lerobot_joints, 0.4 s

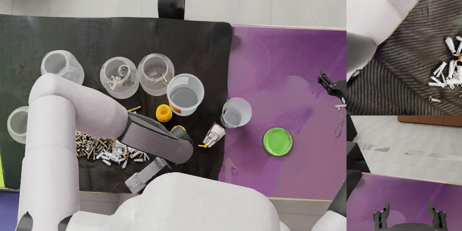R joints -9 8 22 -97 -11 28 41, 474 -316 217, 80 23 -56, 27 -96 0, 70. L joints -55 18 126 -86 66 -25 -44, 199 72 8, 1 0 -100, 64 77 1, 8. Camera 108 55 1270, 17 3 -99, 18 -98 0
{"right_j1.pos": -8.8, "right_j2.pos": 8.5, "right_j3.pos": 22.3, "right_j4.pos": -97.1, "right_j5.pos": -10.6, "right_j6.pos": 27.8, "right_j7.pos": 41.3, "right_grip.pos": 100, "left_j1.pos": -55.2, "left_j2.pos": 18.4, "left_j3.pos": 126.1, "left_j4.pos": -86.0, "left_j5.pos": 65.9, "left_j6.pos": -25.5, "left_j7.pos": -43.9, "left_grip.pos": 11}

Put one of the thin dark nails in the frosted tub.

{"right_j1.pos": -8.8, "right_j2.pos": 8.5, "right_j3.pos": 22.3, "right_j4.pos": -97.1, "right_j5.pos": -10.6, "right_j6.pos": 27.8, "right_j7.pos": 41.3, "right_grip.pos": 100, "left_j1.pos": -54.9, "left_j2.pos": 18.4, "left_j3.pos": 126.2, "left_j4.pos": -85.8, "left_j5.pos": 66.2, "left_j6.pos": -25.3, "left_j7.pos": -43.7, "left_grip.pos": 0}
